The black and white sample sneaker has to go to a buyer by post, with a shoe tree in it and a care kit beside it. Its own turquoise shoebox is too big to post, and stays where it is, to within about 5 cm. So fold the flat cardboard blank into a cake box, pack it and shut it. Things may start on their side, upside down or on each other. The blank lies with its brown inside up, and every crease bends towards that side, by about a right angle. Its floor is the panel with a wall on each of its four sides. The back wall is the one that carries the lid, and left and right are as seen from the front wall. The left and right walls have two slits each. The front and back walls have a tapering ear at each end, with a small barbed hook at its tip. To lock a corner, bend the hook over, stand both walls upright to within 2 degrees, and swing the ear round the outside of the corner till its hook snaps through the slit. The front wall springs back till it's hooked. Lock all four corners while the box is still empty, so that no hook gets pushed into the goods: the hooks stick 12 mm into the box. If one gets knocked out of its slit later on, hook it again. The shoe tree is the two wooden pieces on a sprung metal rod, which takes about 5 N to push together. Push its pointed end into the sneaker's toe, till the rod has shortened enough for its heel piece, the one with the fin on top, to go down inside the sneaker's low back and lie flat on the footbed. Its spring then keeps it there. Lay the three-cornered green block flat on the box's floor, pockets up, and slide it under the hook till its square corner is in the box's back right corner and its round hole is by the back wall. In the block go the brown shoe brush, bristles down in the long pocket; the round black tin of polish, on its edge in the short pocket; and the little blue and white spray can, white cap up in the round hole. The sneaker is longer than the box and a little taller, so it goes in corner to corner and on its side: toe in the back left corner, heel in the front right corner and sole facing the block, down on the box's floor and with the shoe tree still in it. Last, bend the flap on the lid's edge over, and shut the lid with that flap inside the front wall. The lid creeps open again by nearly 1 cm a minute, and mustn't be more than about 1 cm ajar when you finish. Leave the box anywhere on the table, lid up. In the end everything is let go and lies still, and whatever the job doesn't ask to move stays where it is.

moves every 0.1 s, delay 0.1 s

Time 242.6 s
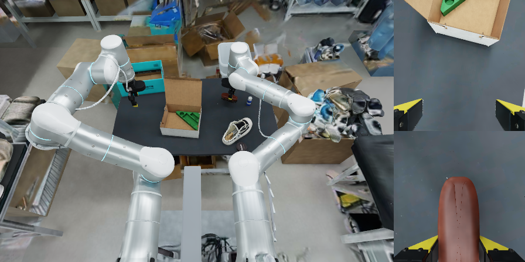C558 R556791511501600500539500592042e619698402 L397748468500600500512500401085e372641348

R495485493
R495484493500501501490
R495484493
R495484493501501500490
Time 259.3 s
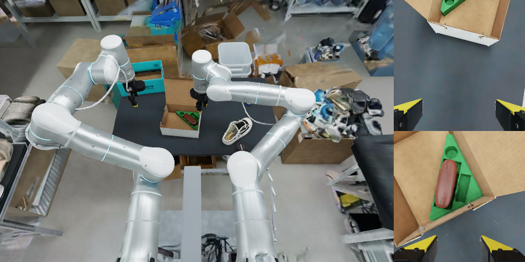C558 R504771467501600500555500583049e613685406 L397748468500600500512500401085e372641348

R513492501500497500500
R513493501500498501500
R514493501500498501500
R514493501500497500500
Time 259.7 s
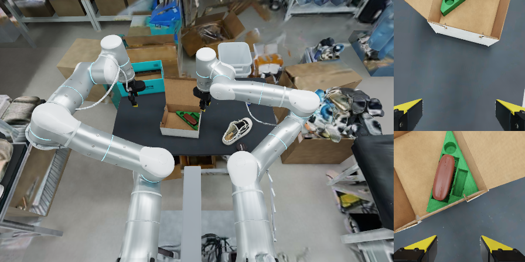C558 R508768467501600500552500585049e616685403 L397748468500600500512500401085e372641348

R514493501500497500500
R513493501500497501500
R514493502500498501500
R514494502500497500500
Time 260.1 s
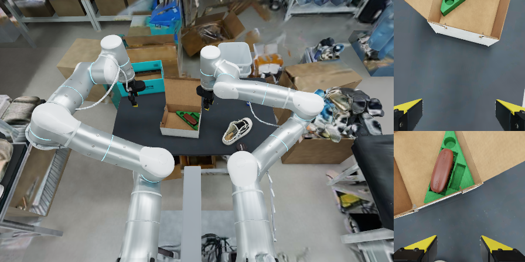C558 R514765468500600500547500588049e619685399 L397748468500600500512500401085e372641348

R514495503500496500500
R514496503500496501500
R515496504500496501500
R516496504500496500500
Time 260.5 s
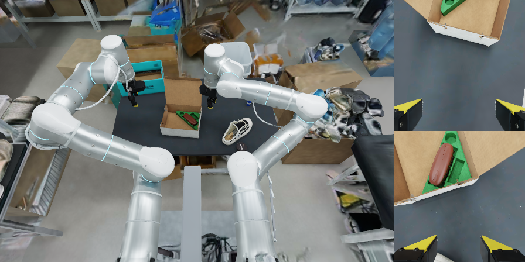C558 R519764469500600500541500591049e622685396 L397748468500600500512500401085e372641348

R516497503500497500500
R516497504500497500500
R512498503
R511499503500497501500
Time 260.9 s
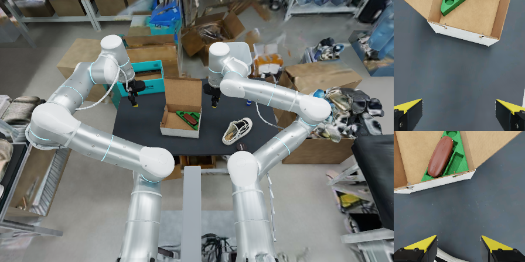C558 R525762470501600500535499594049e624685393 L397748468500600500512500401085e372641348

R513499504500495501500
R516499505499496500500
R517499505499497500500
R516499506500497500500
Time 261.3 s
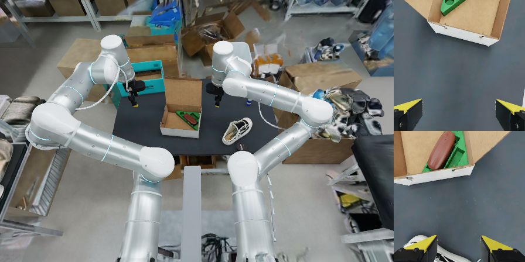C558 R530761471501600500528500596049e626686390 L397748468500600500512500401085e372641348

R517499506500496500500
R516500505500496500500
R515500505500497501500
R515501505499497500500
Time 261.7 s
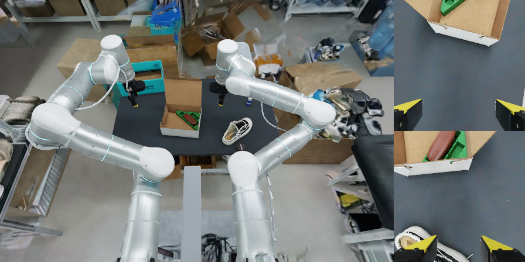C558 R535761473500600501521499598049e627686388 L397748468500600500512500401085e372641348

R516501505499497500500
R516501506500497500500
R516501506500497500500
R516501506500496500500
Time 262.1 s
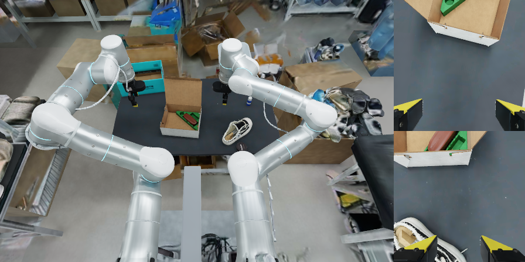C558 R539760475501600500516499599049e629687386 L397748468500600500512500401085e372641348

R517501506500496501500
R517501506499497501500
R517502506499497500500
R516502507500497500500
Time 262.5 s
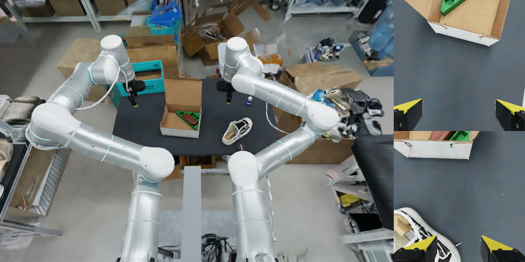C558 R546760477500600500508500600049e630688384 L397748468500600500512500401085e372641348

R516502507500497500500
R516502507499496500500
R516502507499496500500
R516502507500496501500
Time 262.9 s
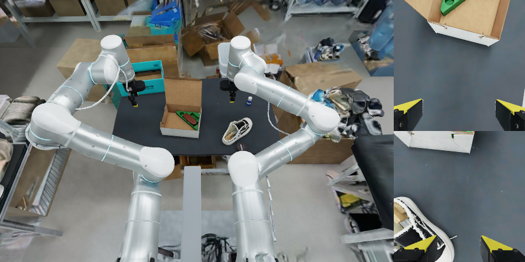C558 R551760480501600500500500600049e631689382 L397748468500600500512500401085e372641348

R517502507500496501500
R517503507500497500500
R515503506500497500500
R514503505499497500500
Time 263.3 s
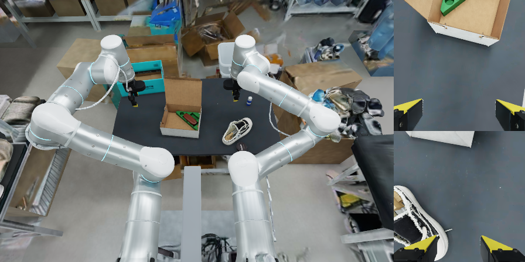C558 R556761482500600501493499600049e632690381 L397748468500600500512500401085e372641348

R515503507499497500500
R515503508500496500500
R515504508500496500500
R515504507500496501500
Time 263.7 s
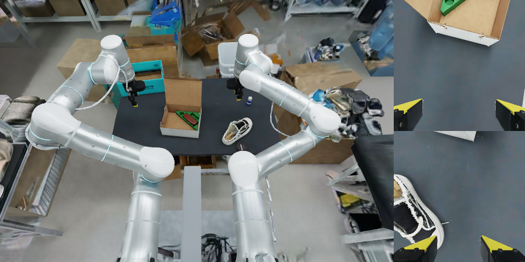C558 R561761485501600501486500599049e632690381 L397748468500600500512500401085e372641348

R516503508499496501500
R516503508499496500500
R511503505
R509504505500499500500
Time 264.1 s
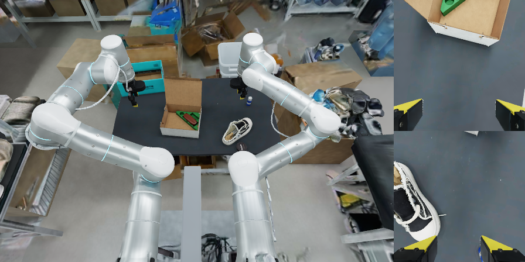C558 R567762488500600500480500598049e633691380 L397748468500600500512500401085e372641348

R511505507500498500500
R513505509500498501500
R514505509500498501500
R515505509500498500500
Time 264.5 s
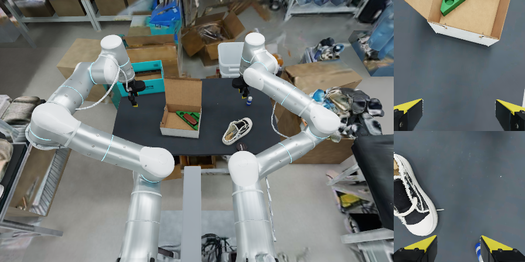C558 R569763490501600500476500597049e633692380 L397748468500600500512500401085e372641348

R515505509499498500500
R514505509499497501500
R513505510
R512506510500498500500
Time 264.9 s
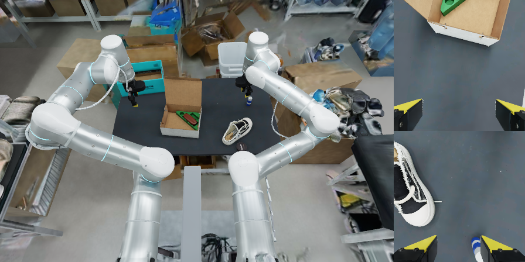C558 R575764494500600500471500596049e633693381 L397748468500600500512500401085e372641348

R511507511500497500500
R510508510500497500500
R511508510500497500500
R511508510499497501500
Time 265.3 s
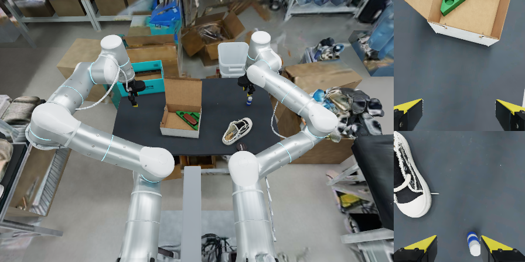C558 R579766498501600501466499594049e632694382 L397748468500600500512500401085e372641348

R511508511499497501500
R512507511500498500500
R511507510500498500500
R506506506
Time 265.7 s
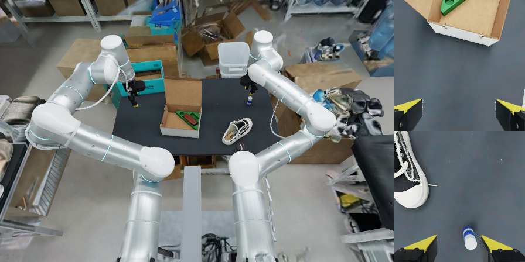C558 R583768502501600501461500592049e631695384 L397748468500600500512500401085e372641348

R506506506499499501500
R507505508500497500500
R508506508
R507506507500499500500
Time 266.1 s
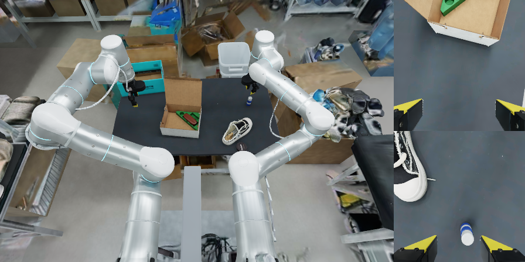C558 R586769505501600501458500591049e631695385 L397748468500600500512500401085e372641348

R506506506499498501500
R506505506
R506505505500499500500
R505505504
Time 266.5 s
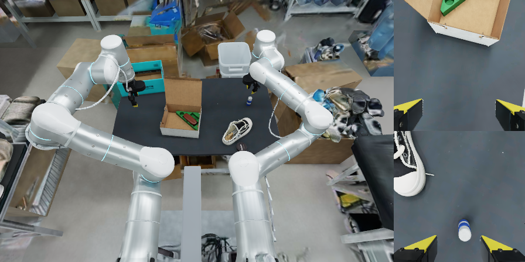C558 R588770507500600500455500590049e630696387 L397748468500600500512500401085e372641348

R504505504500499500500
R504504504499499501500
R504504503499499501500
R504504503
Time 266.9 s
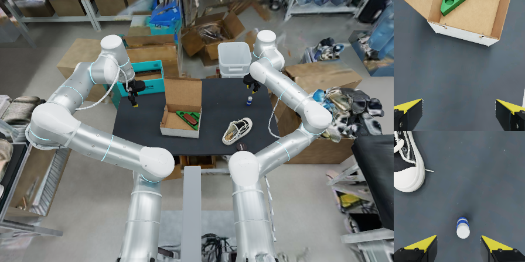C558 R589771508500600500453500588049e629696387 L397748468500600500512500401085e372641348

R503504503
R503503502500499500500
R503503502
R503503502
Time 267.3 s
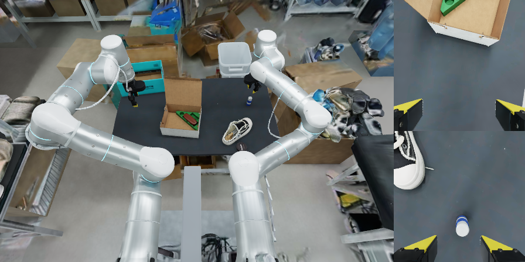C558 R590772509500600500452500588049e629697388 L397748468500600500512500401085e372641348

R503504503
R503504503500499500500
R503504502
R503503502
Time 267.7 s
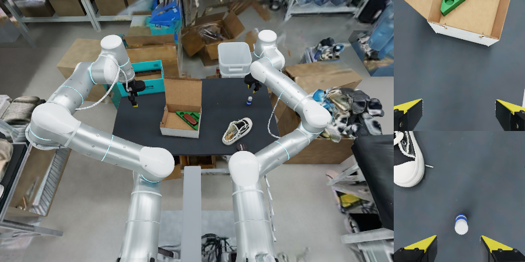C558 R590772510500600500452500587049e629697388 L397748468500600500512500401085e372641348

R503503503
R503503503500499500500
R503503502
R502503501
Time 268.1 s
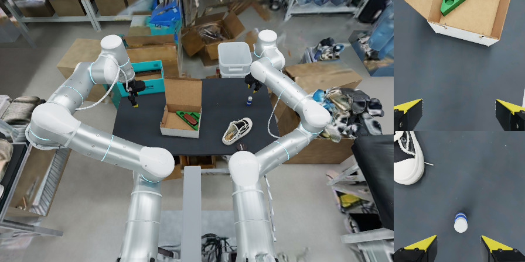C558 R591772511501600500451500587049e629697389 L397748468500600500512500401085e372641348

R501503501
R501502501
R501502500
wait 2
R501507500
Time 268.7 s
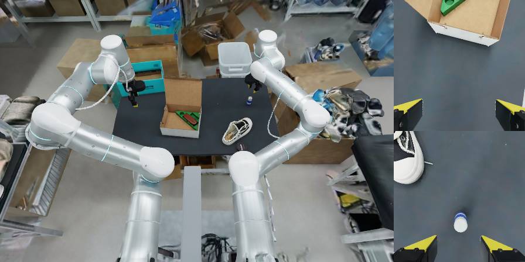C558 R592773511500600500450500587049e629697389 L397748468500600500512500401085e372641348

R501512500
R501516499
R500516499
R499517498
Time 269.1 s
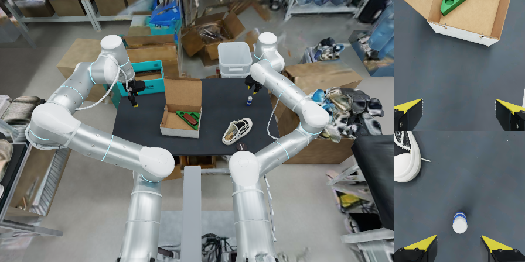C558 R592777512500600501451500587049e629699389 L397748468500600500512500401085e372641348

R499517498
R499512498
R500511498
R500513499
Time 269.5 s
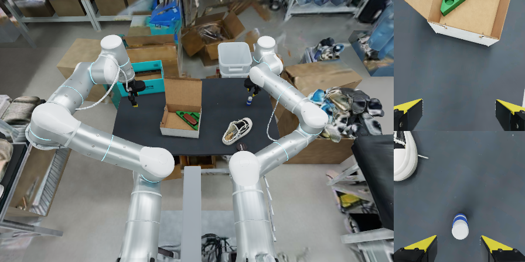C558 R592783512500600500451500587049e629701389 L397748468500600500512500401085e372641348

R499516498
R499515498
R499513498
R500512499
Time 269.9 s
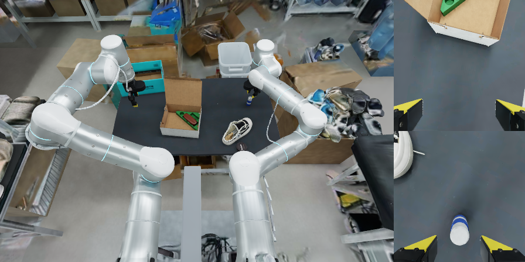C558 R592788512500600501451500587049e629704389 L397748468500600500512500401085e372641348

R500509498
R500508498
R499507499
R499508499
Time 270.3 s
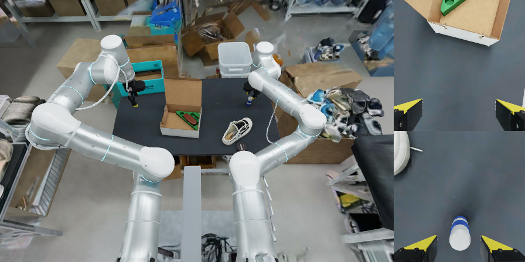C558 R592791512500600501451500587049e629705389 L397748468500600500512500401085e372641348

R499508499
R499507499
R499507499
R499506499
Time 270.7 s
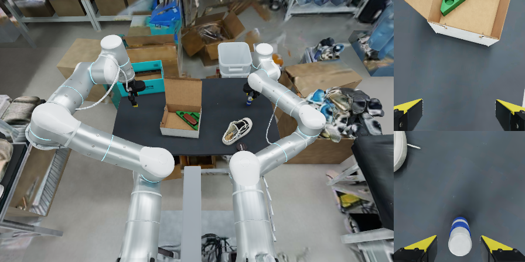C558 R592794512500600500451500587049e629706389 L397748468500600500512500401085e372641348

R499505498
R499505499
R499504499
R499503499
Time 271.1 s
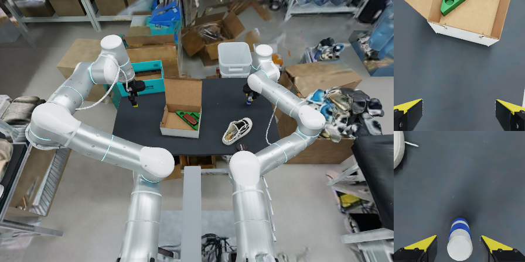C558 R592796512500600500451500587049e629707389 L397748468500600500512500401085e372641348

R499503499
R499503499
R499504499
R499503499
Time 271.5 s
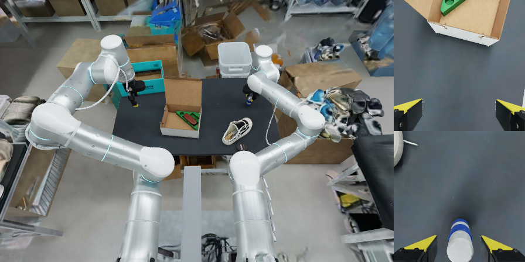C558 R592797512500600500451500587049e629707389 L397748468500600500512500401085e372641348

R499503499
R499503499
R499504499
R499504499
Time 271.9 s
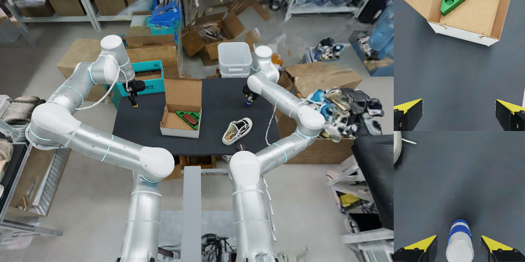C558 R592798512500600500451500587049e629708389 L397748468500600500512500401085e372641348

R499504499
R499503499
hold
hold
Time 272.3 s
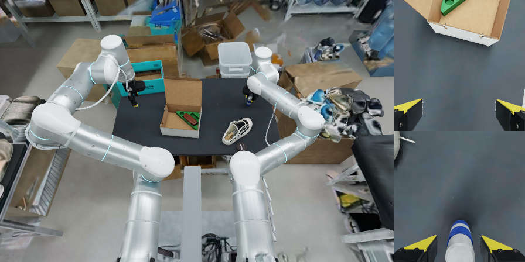C558 R592799512500600500451500587049e629708389 L397748468500600500512500401085e372641348

hold
hold
R499500500500500500460
R500500500500500500460
R500500500500500500466
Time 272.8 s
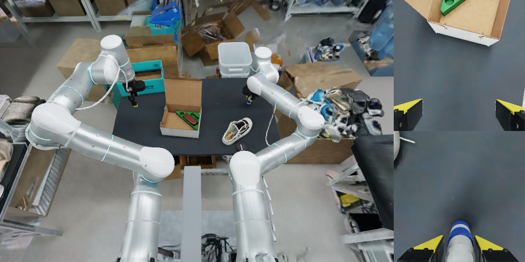C558 R592799512500600500451500587030e629708389 L397748468500600500512500401085e372641348

R500500500500500500474
R500500500500500500474
R500500500500500500474
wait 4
R499494499
R499488499
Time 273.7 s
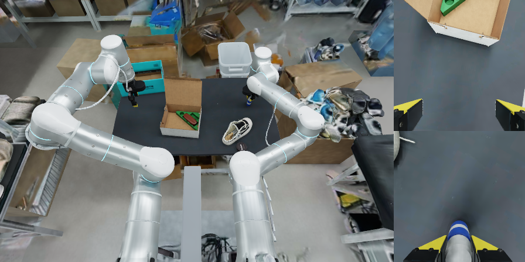C558 R592799512500600500451500587027e629708389 L397748468500600500512500401085e372641348

R498483500
R498481501
R498481500
R498486500
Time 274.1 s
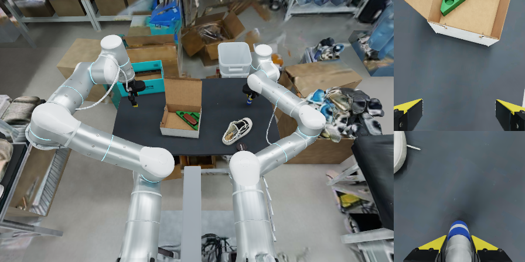C558 R591794511500600500451500587027e629706389 L397748468500600500512500401085e372641348

R495488499500499501490
R492490495500497501490
R491488495501497500490
R490487493501497500490
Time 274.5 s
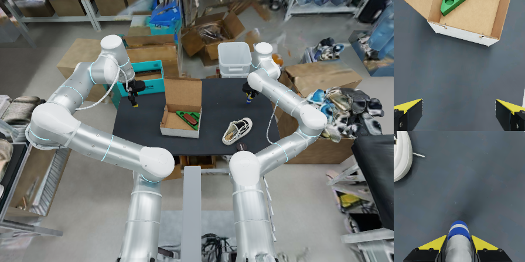C558 R589791510500600500449500586027e629704388 L397748468500600500512500401085e372641348

R489487493500497500490
R489488493500497500490
R489488494501497500490
R492491496
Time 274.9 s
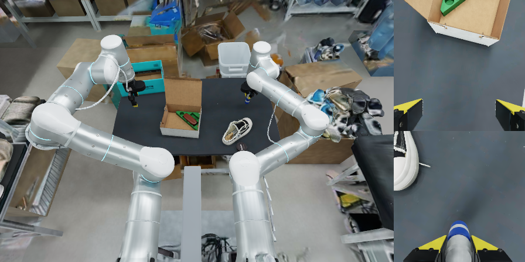C558 R586787507500600500446500584027e630703387 L397748468500600500512500401085e372641348

R493491495500498500490
R492491494500497500490
R489489494500497500490
R488489492500497500490
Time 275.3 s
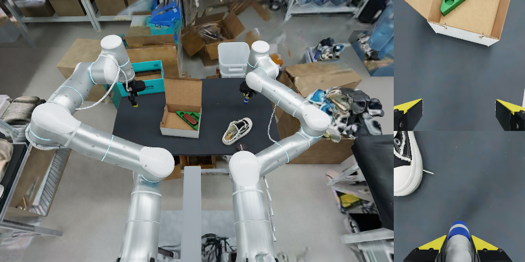C558 R583784504500600500443500582027e631701386 L397748468500600500512500401085e372641348

R488489493
R488490493501497500490
R489490493501496500490
R491491494
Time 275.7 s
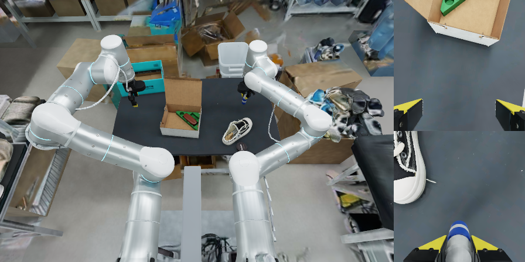C558 R579782502500600500441500581027e631700385 L397748468500600500512500401085e372641348

R491491494500498500490
R489491494500498500490
R488491494500497500490
R487491493500497500490
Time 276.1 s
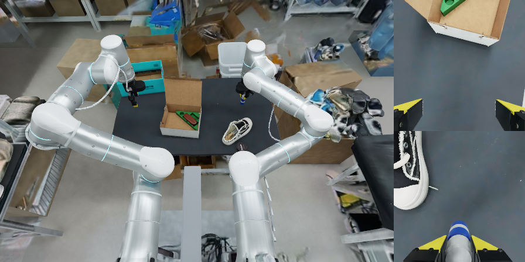C558 R575779499500600500438500578027e631699384 L397748468500600500512500401085e372641348

R487491493501497500490
R486491493501497500490
R487491493500497500490
R490492495
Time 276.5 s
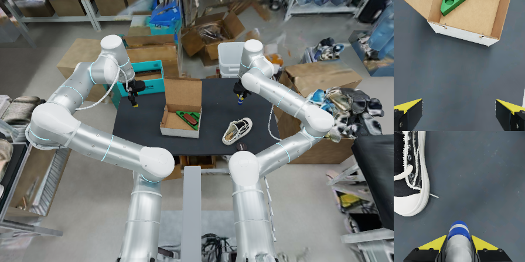C558 R570776496500600500435500576027e632698384 L397748468500600500512500401085e372641348

R489493496501497500490
R486494495501497500490
R485494494500497500490
R485493495500497500490
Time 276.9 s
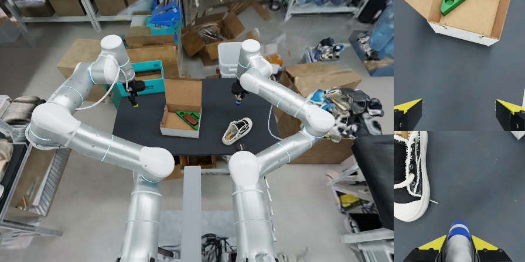C558 R566775494500600500433500574027e631697384 L397748468500600500512500401085e372641348

R485493495500497500490
R484493494500497500490
R485493495501497500490
R487494496501497500490
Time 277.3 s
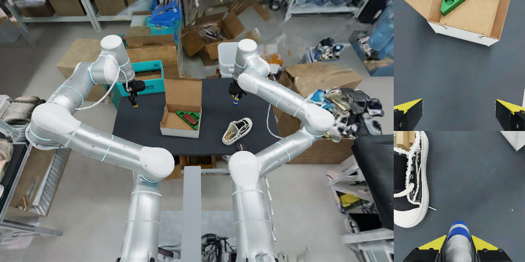C558 R560773491500600500430500572027e631696385 L397748468500600500512500401085e372641348

R487496496500496500490
R486496496500496500490
R484496496500496500490
R483495495500496500490
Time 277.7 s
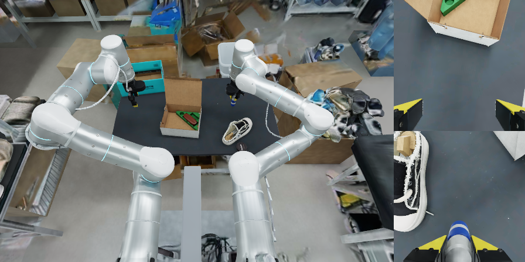C558 R556772490500600500427500568027e630696386 L397748468500600500512500401085e372641348

R483495495500495500490
R484496495501495500490
R484496496501496500490
R487496496500496500490
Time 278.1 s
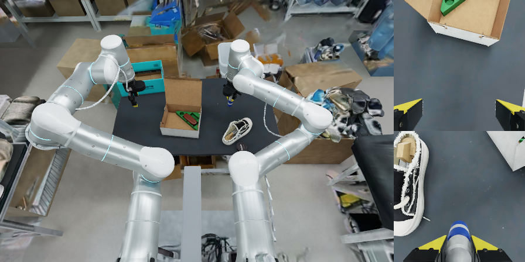C558 R550771488500600500423500564027e629695388 L397748468500600500512500401085e372641348

R486496497500496500490
R485497497500497500490
R483497496500496500490
R483497496500496500490
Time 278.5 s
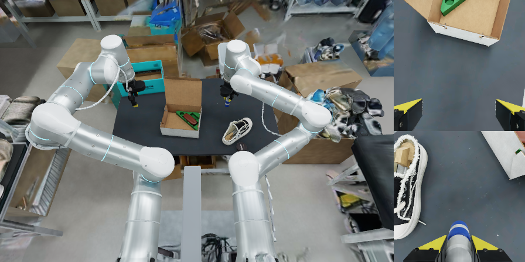C558 R546770487500600500421500561027e628695389 L397748468500600500512500401085e372641348

R484497496501496500490
R484498496501496500490
R483498496500495500490
R486497498500496500490
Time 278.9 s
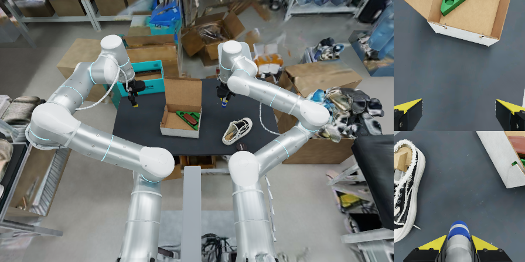C558 R539770485500600500418500557027e627695391 L397748468500600500512500401085e372641348

R486497498500497500490
R486498497500497500490
R483499496500496500490
R483499496501496500490
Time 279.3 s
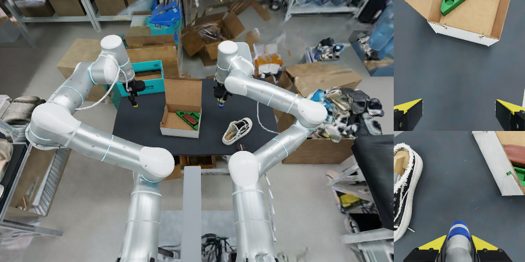C558 R534770484500600500415500553027e625695394 L397748468500600500512500401085e372641348

R483498497501496500490
R483498497500496500490
R483498497500496500490
R487498498500497500490
